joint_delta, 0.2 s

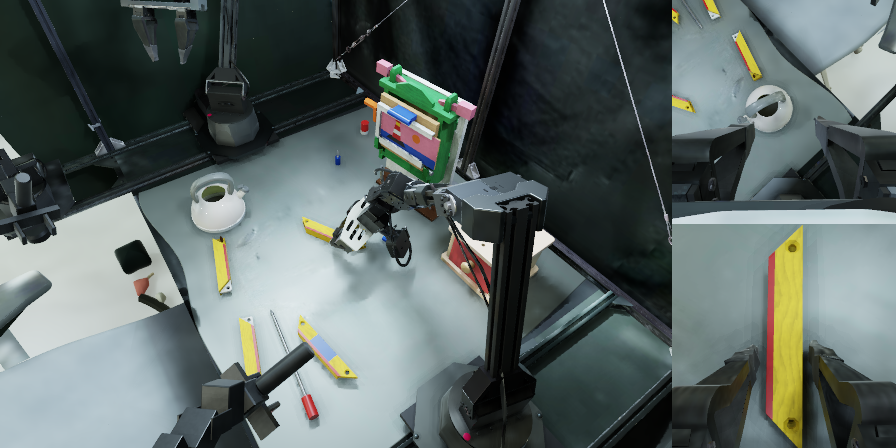R joints -15 19 23 43 31 103, 34 -2 20, -26 44 -86, 88 48 -2, 35. L joints -41 -39 10 -1 89 2, -145 303 367, -34 -36 -87, -72 70 -1, 48. Camera -311 -529 794, 35 55 -76, 84 -55 -1

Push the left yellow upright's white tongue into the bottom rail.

R491466512483518512499 L497511501496501505499
